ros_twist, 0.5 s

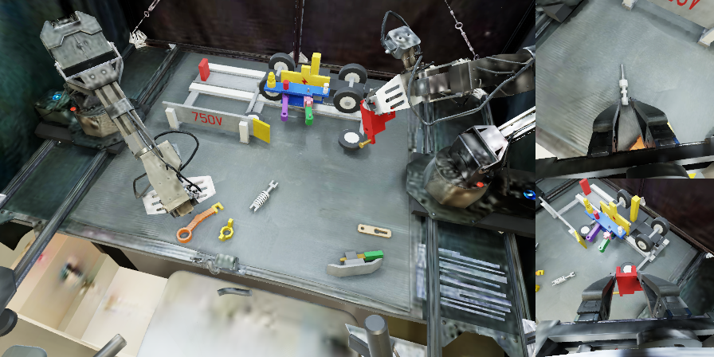R 55 -242 208, 50 50 -70, 71 -71 0, 38. L -177 162 19, 52 36 -77, 57 -82 1, 15. Camera -563 -161 708, 57 15 -81, 25 -97 -1

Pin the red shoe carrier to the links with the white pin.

right_twist: {linear: {x: 0.000, y: 0.012, z: 0.005}, angular: {x: -0.17, y: -0.20, z: 0.19}}
right_gripper: {position: 0.025}
left_twist: {linear: {x: -0.004, y: -0.003, z: 0.045}, angular: {x: -0.01, y: 0.00, z: 0.01}}
left_gripper: {position: 0.000}
